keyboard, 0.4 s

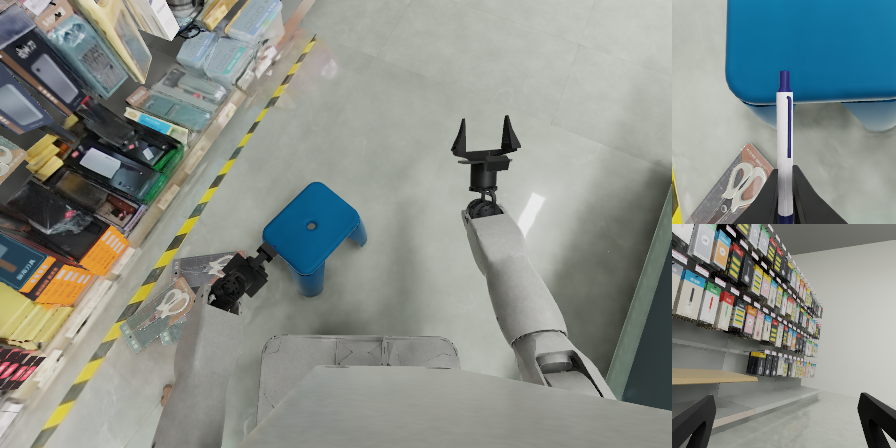R 338 630 474, -7 -54 84, 99 -14 -1, 89. L -213 887 208, 16 83 54, 71 28 -64, 9. Base. Camera 1156, 0 94 34, 100 0 0

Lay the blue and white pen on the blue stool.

L> d30 r14 w35 k1 e4 x7
